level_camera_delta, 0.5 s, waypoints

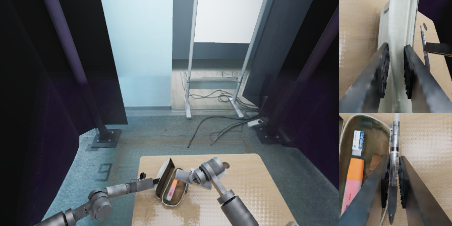R 108 835 442, -2 90 43, 96 13 -24, 9. L -57 822 434, 74 49 46, 63 -73 -26, 13. Base. Camera 906, 0 63 77, 100 0 0

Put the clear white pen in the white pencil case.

R458496484497516502496 L500500500500500500495 B500500500
